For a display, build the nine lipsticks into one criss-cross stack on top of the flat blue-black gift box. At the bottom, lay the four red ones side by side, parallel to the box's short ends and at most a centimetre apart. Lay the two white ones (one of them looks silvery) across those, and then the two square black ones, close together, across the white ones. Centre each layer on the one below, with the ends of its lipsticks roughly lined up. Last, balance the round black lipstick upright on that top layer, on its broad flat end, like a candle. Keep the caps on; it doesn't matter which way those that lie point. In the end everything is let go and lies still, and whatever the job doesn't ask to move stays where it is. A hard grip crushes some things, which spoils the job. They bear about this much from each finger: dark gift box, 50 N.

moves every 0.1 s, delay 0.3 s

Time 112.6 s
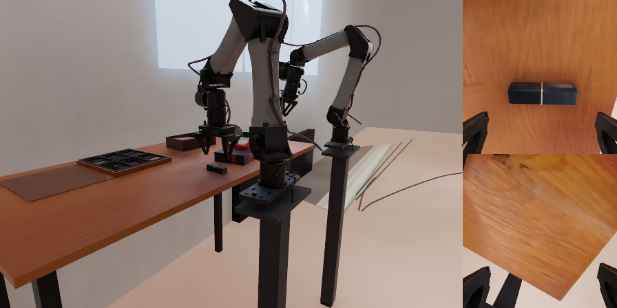C514 R559540575475597502506500600088 L487560476500600501576501435089

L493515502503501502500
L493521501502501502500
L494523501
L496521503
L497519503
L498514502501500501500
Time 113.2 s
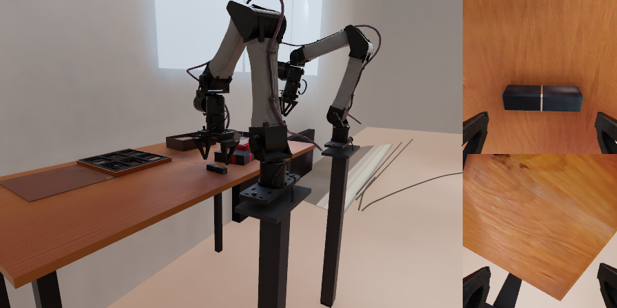C514 R559540575475597502506500600088 L486565475500600501576501435089

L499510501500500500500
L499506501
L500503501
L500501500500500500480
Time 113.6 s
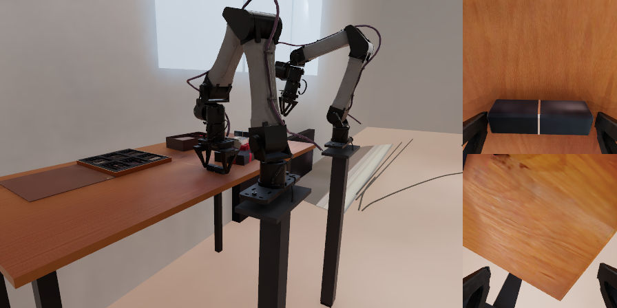C514 R559540575475597502506500600088 L486571475500600501575501434089

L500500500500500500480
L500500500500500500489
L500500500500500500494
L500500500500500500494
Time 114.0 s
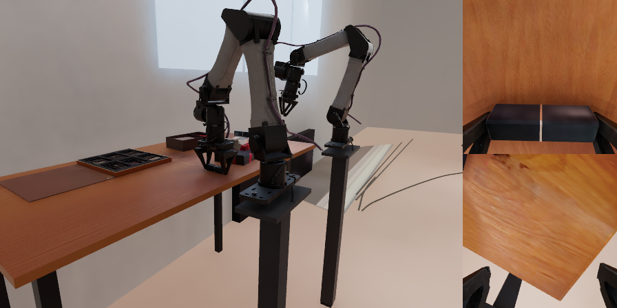C514 R559540575475597502506500600088 L486572475500600501575501434078

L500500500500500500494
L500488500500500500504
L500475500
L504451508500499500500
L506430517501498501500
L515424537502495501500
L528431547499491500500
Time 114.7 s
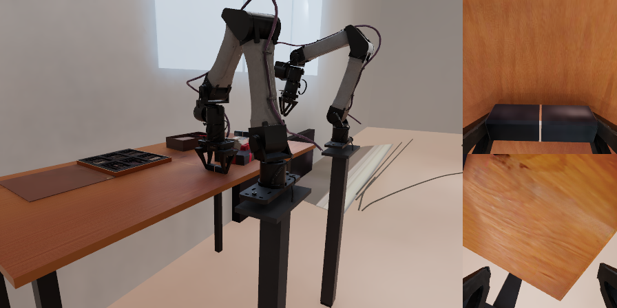C514 R559540575475597502506500600088 L486570474501600500575499434075

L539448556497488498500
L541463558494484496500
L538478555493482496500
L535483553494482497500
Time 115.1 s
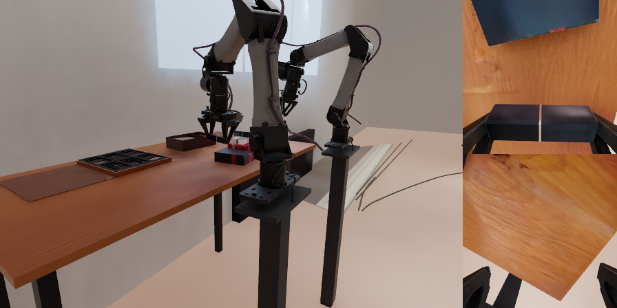C514 R559540575475597502506500600088 L489547491497600507575507435075

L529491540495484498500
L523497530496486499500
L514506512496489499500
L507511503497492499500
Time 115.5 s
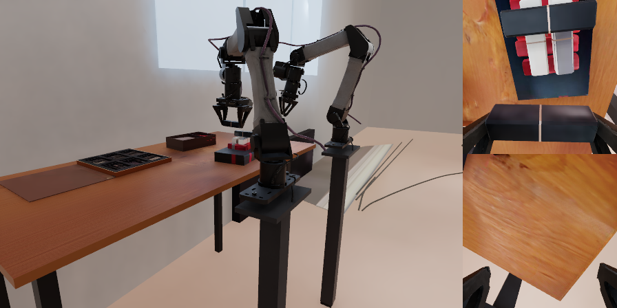C514 R559540575475597502506500600088 L501541514499600505582503443075

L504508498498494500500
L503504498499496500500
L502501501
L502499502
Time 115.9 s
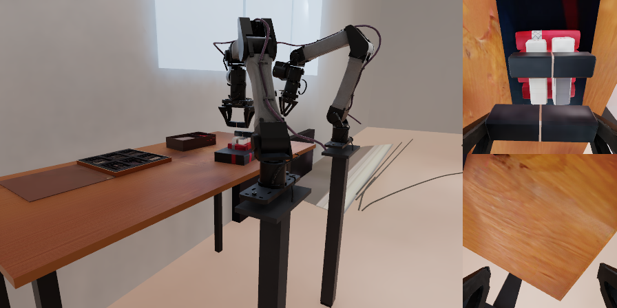C514 R559540575475597502506500600088 L505543519500600501586501449075

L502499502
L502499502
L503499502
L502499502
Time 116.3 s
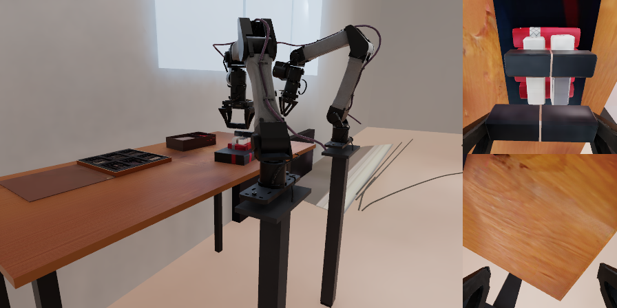C514 R559540575475597502506500600088 L505544518500600501587500451075

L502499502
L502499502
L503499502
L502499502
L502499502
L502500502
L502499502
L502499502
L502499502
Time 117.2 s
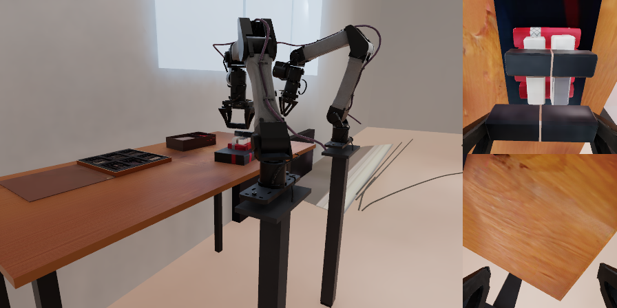C514 R559540575475597502506500600088 L505544518500600501588500452075

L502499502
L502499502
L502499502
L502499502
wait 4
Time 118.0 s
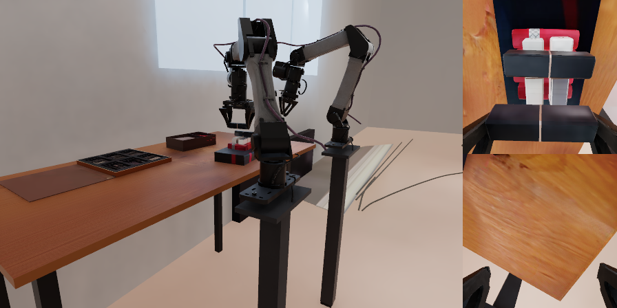C514 R559540575475597502506500600088 L506544518500600501588500452075

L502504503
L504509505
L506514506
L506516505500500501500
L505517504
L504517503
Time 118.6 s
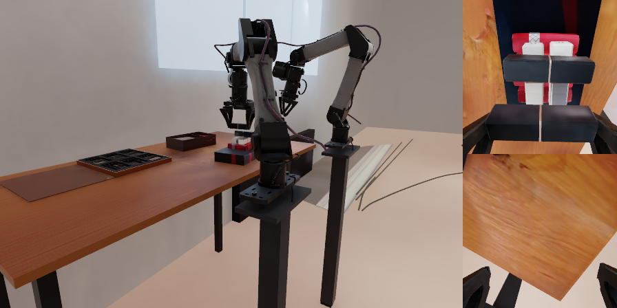C514 R559540575475597502506500600088 L507545520500600501588501452075

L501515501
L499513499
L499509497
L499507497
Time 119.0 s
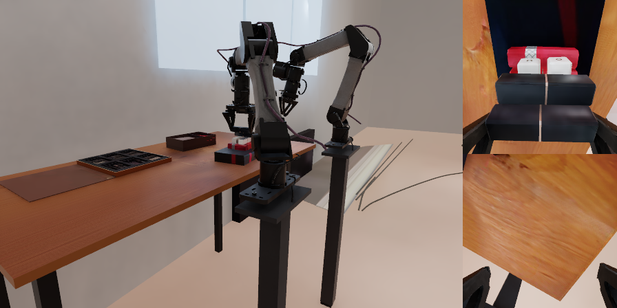C514 R559540575475597502506500600088 L509548522500600502588501452075

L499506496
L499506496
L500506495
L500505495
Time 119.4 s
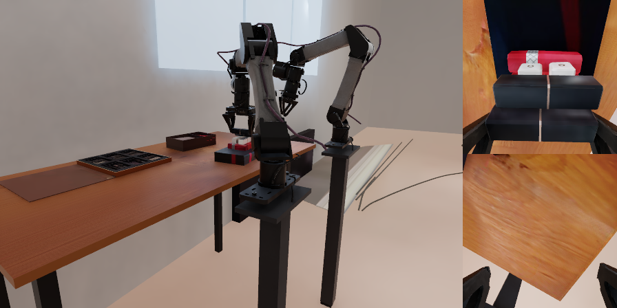C514 R559540575475597502506500600088 L509550523499600503588502452075

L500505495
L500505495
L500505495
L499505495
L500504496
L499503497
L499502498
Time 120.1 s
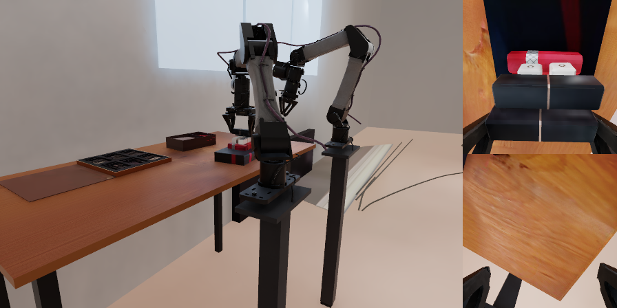C514 R559540575475597502506500600088 L509550522499600503588502452075

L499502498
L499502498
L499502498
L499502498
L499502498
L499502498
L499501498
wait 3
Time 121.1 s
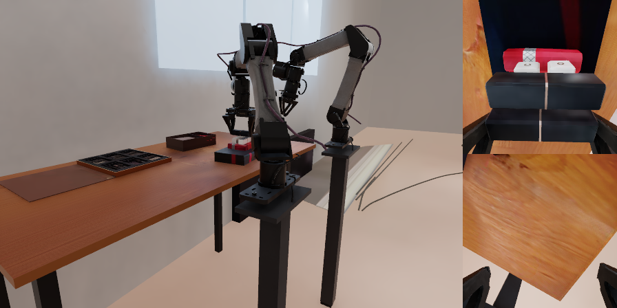C514 R559540575475597502506500600088 L509551522499600501588501452075

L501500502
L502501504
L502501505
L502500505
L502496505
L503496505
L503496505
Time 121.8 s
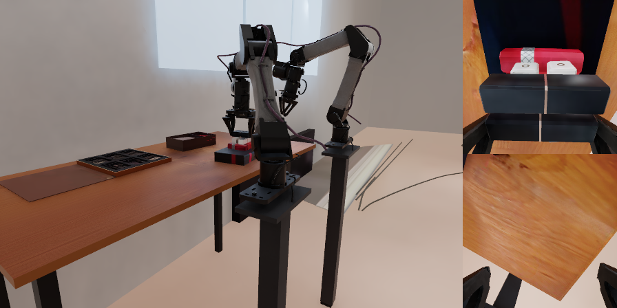C514 R559540575475597502506500600088 L509552521500600500588500452075

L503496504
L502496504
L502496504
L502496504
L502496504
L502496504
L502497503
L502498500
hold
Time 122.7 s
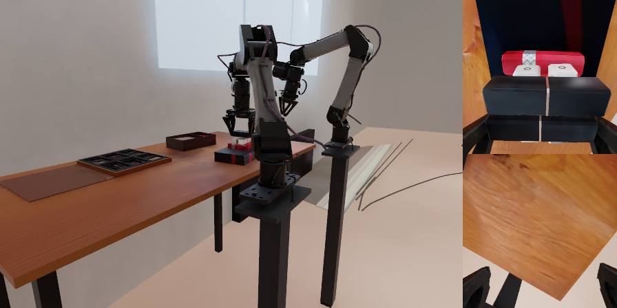C514 R559540575475597502506500600088 L509552522499600501588501452075

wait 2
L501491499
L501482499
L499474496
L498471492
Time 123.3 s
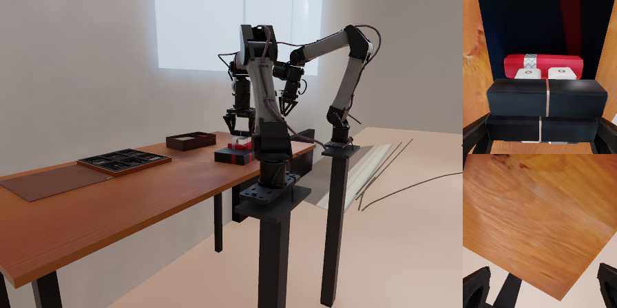C514 R559540575475597502506500600088 L509551523499600502588501452075

L497482483
L495489479
L495495483
L496496492504500501500
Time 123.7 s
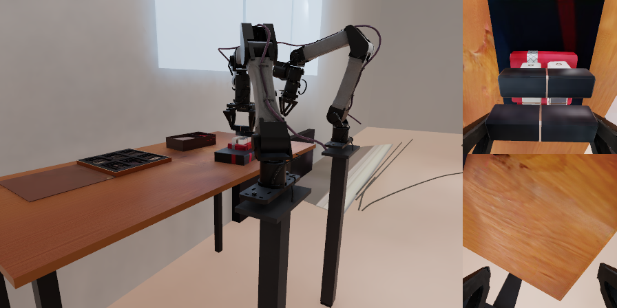C514 R559540575475597502506500600088 L509546523499600501588501452075

L495494501506500501500
L495492503506500501500
L495489503506500501500
L495488502505500501500
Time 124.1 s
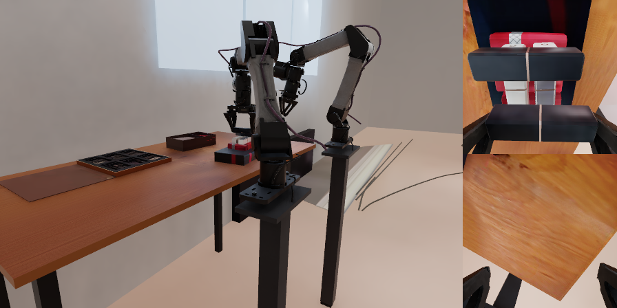C514 R559540575475597502506500600088 L510548517500600497588499452075

L495488500504500501500
L495488500504500501500
L495488500504500501500
L495488500504500501500
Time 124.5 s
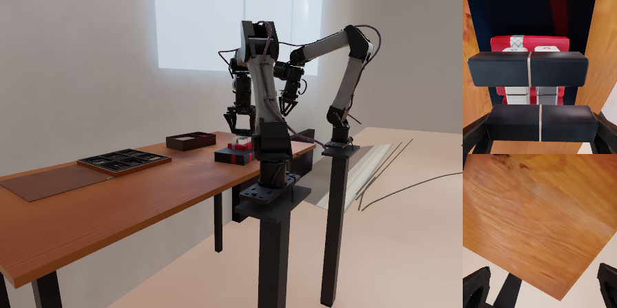C514 R559540575475597502506500600088 L510549518500600498588499452075

L495488500504500501500
L495488500504501501500
L496489500504500501500
L497493500
L498497500
hold
L498499500
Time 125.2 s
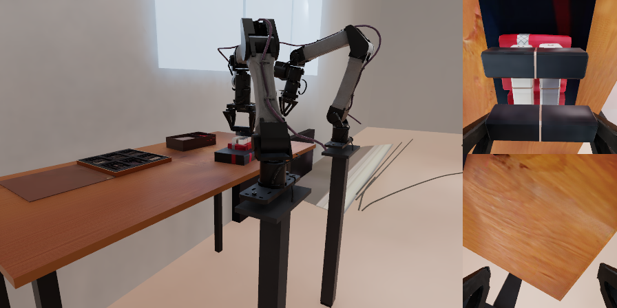C514 R559540575475597502506500600088 L509546518499600501588501453075

hold
L498499500
hold
L499499500
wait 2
L499498500
L500498500
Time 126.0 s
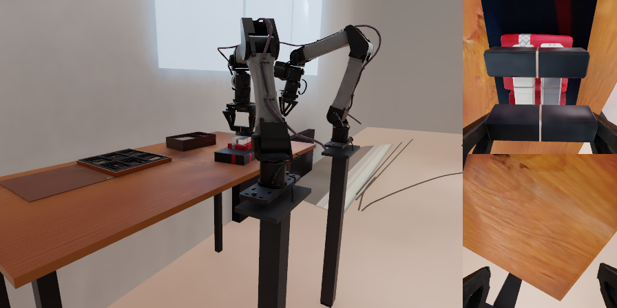C514 R559540575475597502506500600088 L509546518499600501588502453075

L500498499
L500498500
L498502501
L496507502
L496511502
L496514502
L498513502
L499511503
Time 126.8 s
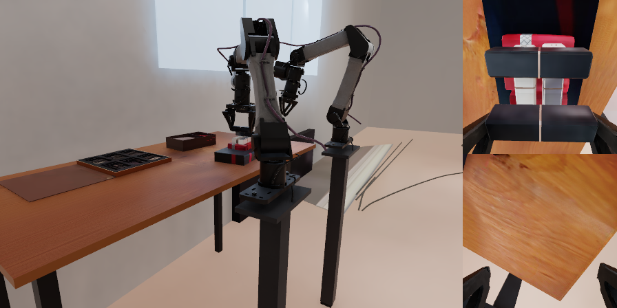C514 R559540575475597502506500600088 L508547518499600502588502453075

L499509502
L499507502
L500506501
L500506500
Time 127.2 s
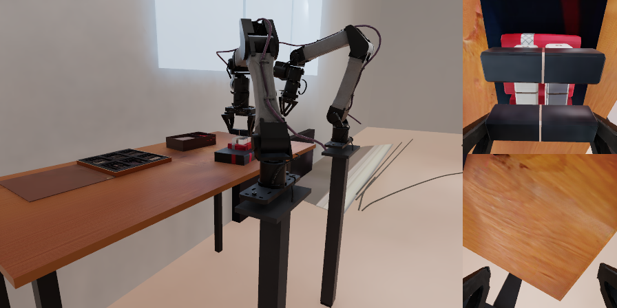C514 R559540575475597502506500600088 L508550518499600502588502453075

L500506500
L500505500
L500505499
L500505500
L500505499
L500505500
L500505499
L500505499
L500505500
L500505500
L500505499
L500505499
L500505499
L500505499
L500505500
L500505500
L500505500
L500505500
L500505500
L500505500
L500505500
L500505500
L500505500
L500504500
L500502500
hold
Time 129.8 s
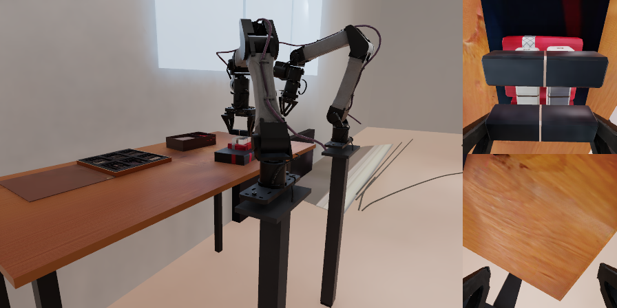C514 R559540575475597502506500600089 L507550519499600503588503452075

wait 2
L500501500
L500503500
L500503500
L500504499
L500504499500501500515
L500503499500501500515
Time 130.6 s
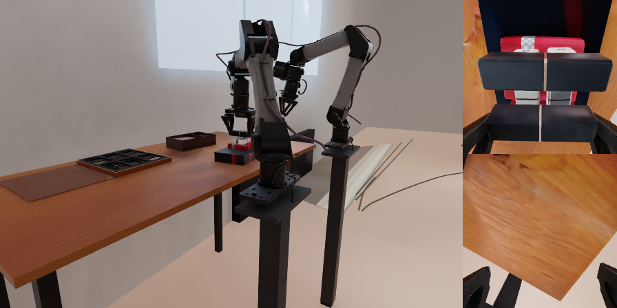C514 R559540575475597502506500600089 L507551519499600502588502452075

L500502499500501500510
hold
hold
hold
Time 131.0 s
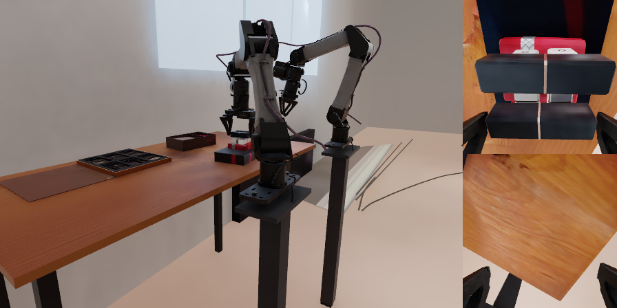C514 R559540575475597502506500600089 L507552519499600503588502452089

L500490500
L500478501
L500464501
L499456501
R492500492500498500500 L493465482500494499500
R485499483500497499500 L486476463500488499500
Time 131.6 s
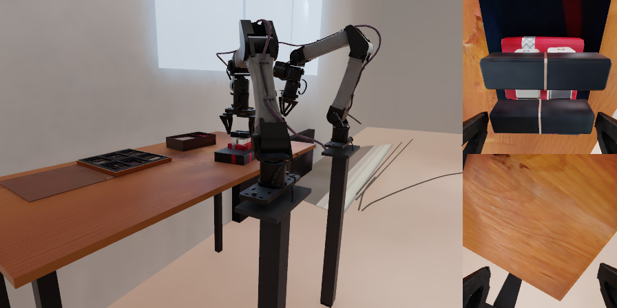C514 R559540575475597502506500600089 L507549520498600503587503451089

R470498467502490498500 L477484440502479498500
R458497456503485497500 L471478434509473499500
R450496450504478495500 L467475436515470500500
R449497450505473494500 L466478441517469500500
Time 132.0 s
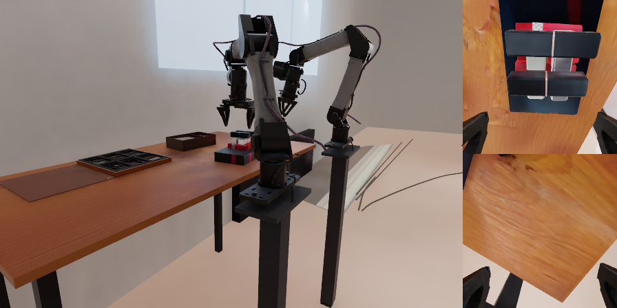C514 R557540571475597501503500600089 L504543514499600501590502456089

R451497452506469492500 L467485444517469500500
R455498452507465491500 L468490444516470499500
R459499453508461489500 L470493446515472499500
R463501453508457488500 L472492449515474499500
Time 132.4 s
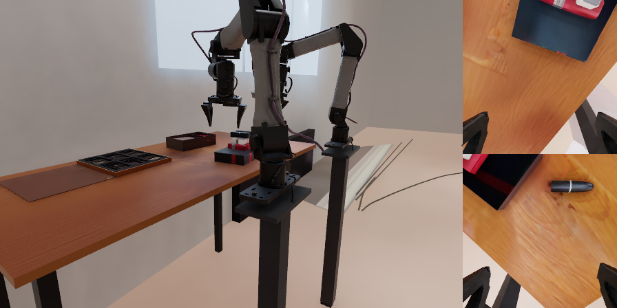C514 R540538554478598497474497596089 L491538488497600508599504486089

R469503458508458488500 L477494460513479500500
R476505463508459488500 L482495468512483500500
R487510474507466489500 L488497482510490500500
R494515481506472489500 L493498490508495500500
